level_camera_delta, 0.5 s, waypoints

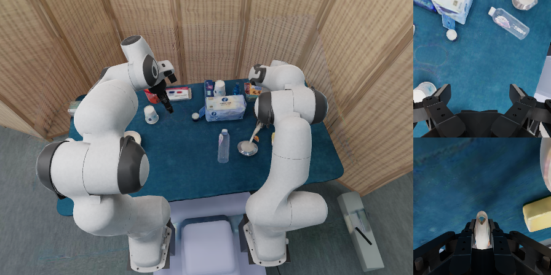R 288 1109 718, -21 80 -57, 86 -13 -49, 18. L -165 855 652, 24 97 -6, 41 -15 -90, 85. Camera 1154, 0 87 50, 100 0 0

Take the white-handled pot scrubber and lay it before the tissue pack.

R498508503500498500482 L504503504500500500501
